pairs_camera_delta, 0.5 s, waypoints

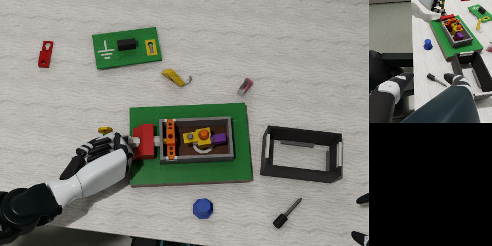R 274 147 776, -77 3 64, 25 -91 33, 45, tips -6 59 202, 1 119 199, -12 80 139, -35 88 135, -57 99 133. L -145 32 969, -5 -64 77, 100 -4 3, 28, tips -15 82 184, -7 164 173, 5 111 123, 28 117 119, 51 127 115. Camera 1006, 0 -33 -94

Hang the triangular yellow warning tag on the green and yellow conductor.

R: position x=+0 y=+0 z=+0 rotation rx=-0.1 ry=+0.1 rz=+0.0 grip=+5 thumb thumb_x=+0 thumb_y=+0 thumb_z=+0 index index_x=+0 index_y=-1 index_z=+0 | L: position x=+25 y=+42 z=-105 rotation rx=-11.4 ry=+9.9 rz=-4.1 grip=+10 thumb thumb_x=+0 thumb_y=-2 thumb_z=-1 index index_x=+0 index_y=+1 index_z=+0
